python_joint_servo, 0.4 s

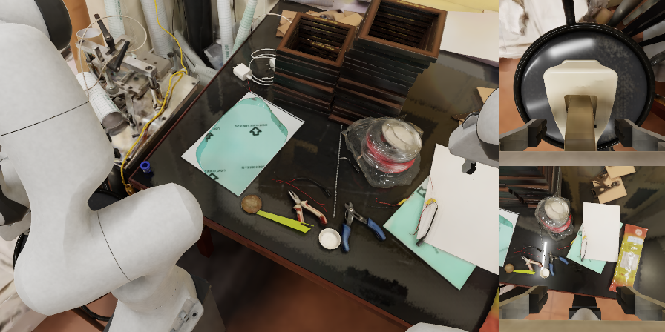R joints 0 -39 -1 -158 1 120 45, 333 -258 318, 1 2 -100, -1 -100 -2, 78. L joints 50 39 21 -138 -32 156 77, 76 643 -48, -11 -26 -96, 92 -39 0, 77. Camera -98 22 833, 50 19 -85, 35 -94 0
right.servo_j([0.004, -0.673, -0.009, -2.759, 0.018, 2.100, 0.787])
right.gripper.move(0.078)
left.servo_j([0.868, 0.684, 0.362, -2.414, -0.551, 2.719, 1.347])
left.gripper.move(0.077)

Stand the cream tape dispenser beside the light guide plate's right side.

left.servo_j([0.895, 0.723, 0.334, -2.385, -0.560, 2.733, 1.354])
left.gripper.move(0.078)
